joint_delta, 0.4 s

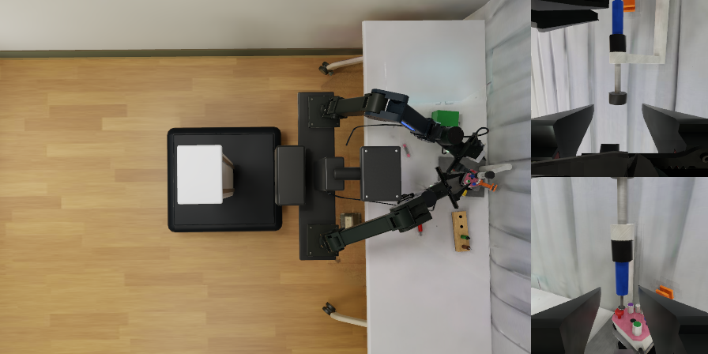R joints 24 146 62 88 -1 -178, 516 -7 164, 90 44 8, 44 -90 0, 41. L joints -18 110 61 37 18 3, 507 38 284, 81 -56 -18, 57 82 0, 61. Camera -266 -50 1983, 2 2 -100, 100 1 2

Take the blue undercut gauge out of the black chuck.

R499497499497505500499 L486519534491483495499
